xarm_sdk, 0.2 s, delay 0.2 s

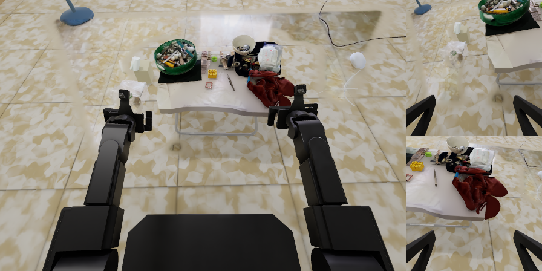R 613 -265 165, 86 -8 -51, -2 -99 12, 99. L 609 272 146, 83 10 -55, 2 -99 -15, 99. Base. Camera 217 23 665, 50 0 -87, -1 -100 0
right.set_servo_cartesian([613.3, -265.4, 164.8, 167.0, -58.8, 10.0])
right.set_gripper_position(843)
left.set_servo_cartesian([609.5, 272.4, 146.3, -164.8, -55.5, -11.4])
left.set_gripper_position(843)
base.move(0.0, 0.0, 0.0)

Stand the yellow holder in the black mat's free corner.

left.set_servo_cartesian([609.3, 272.5, 146.0, -164.8, -55.4, -11.4])
base.move(19.7, 1.3, 0.0)
